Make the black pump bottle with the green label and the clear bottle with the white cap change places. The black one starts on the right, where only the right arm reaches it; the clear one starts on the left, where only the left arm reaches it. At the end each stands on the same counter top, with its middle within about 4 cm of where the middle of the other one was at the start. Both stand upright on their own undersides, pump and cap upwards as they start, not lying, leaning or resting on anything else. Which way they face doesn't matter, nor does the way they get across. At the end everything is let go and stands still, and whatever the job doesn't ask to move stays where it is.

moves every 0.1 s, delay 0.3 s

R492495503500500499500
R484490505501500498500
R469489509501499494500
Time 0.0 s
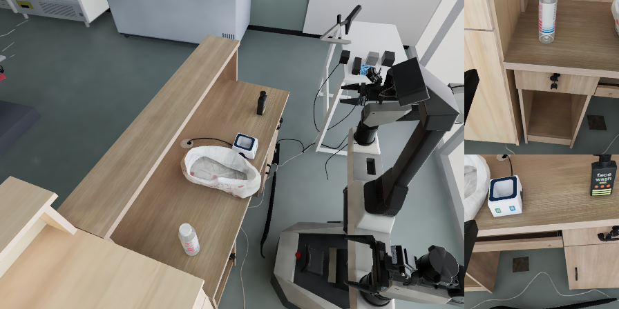C552 R604670464407521528532514594105 L565671302404511524524497597105

R458489514501500492500
R451497515500499490500
R452507522500503489500
R460513518500501490500
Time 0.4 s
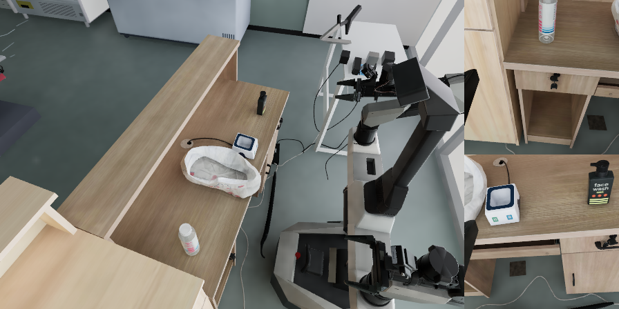C552 R599667466407522530533513594105 L565671302404511524524497597105

R467515515499500492500
R473521519499502493500
R475524523500503494500
R476537530500504492500
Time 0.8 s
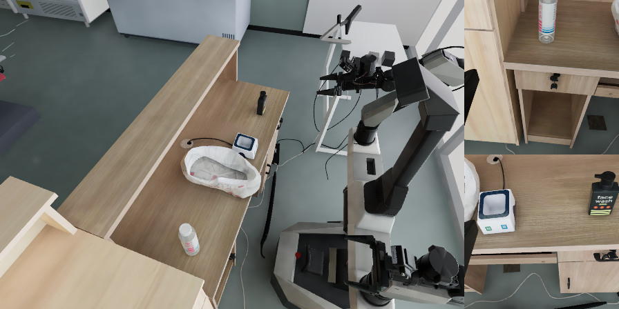C552 R581665471409529529533509594105 L565671302404511524524497597105

R478547536499505490500
R480553538498506489500
R482553538498506490500
R483555537498505491500
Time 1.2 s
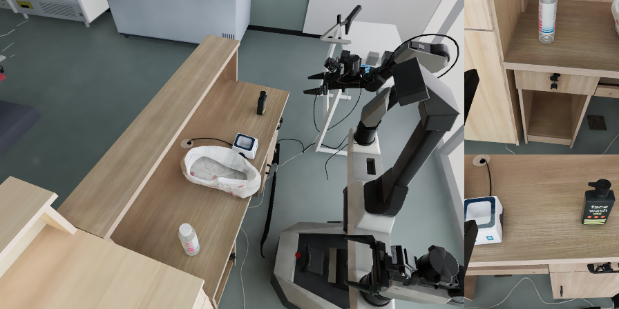C552 R570672480411532532535506593105 L565671302404511524524497597105

R482557538497505491500
R481561538497505490500
R478560539498505492500
R476558535498504494500
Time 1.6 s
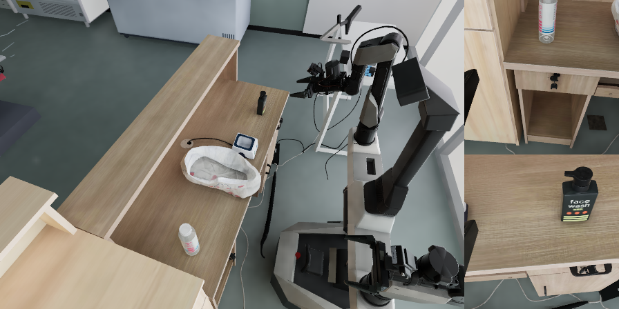C552 R563685492415537537541503591105 L565671302404511524524497597105

R476559530498503494500
R480547521499502496500
R485536513
R492520506
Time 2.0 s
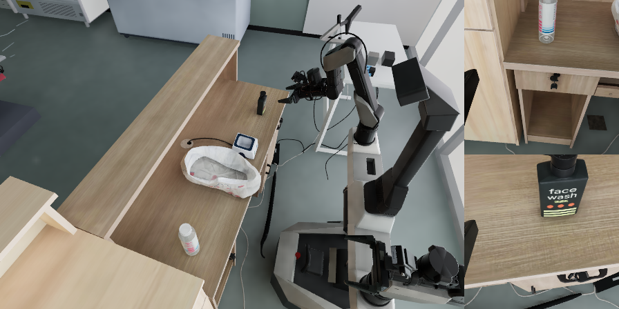C552 R553707507421545541546501589105 L565671302404511524524497597105

R496508503
R499501501
R499499501
R499498501
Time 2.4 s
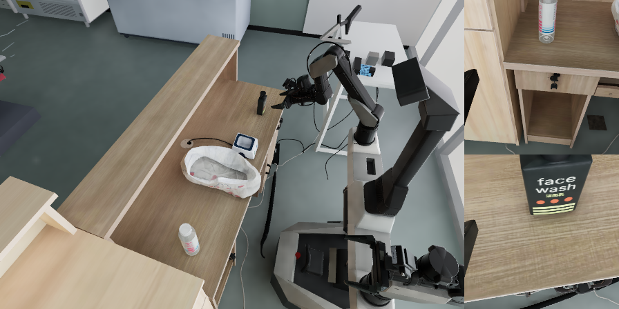C552 R549719512423549541548501588105 L565671302404511524524497597105

R499498501
R499498501
R499498501
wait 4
R489506506500498501500
R477511513501496502500
R466519520501494502500
R461526523501493502500
R469523520501495502480
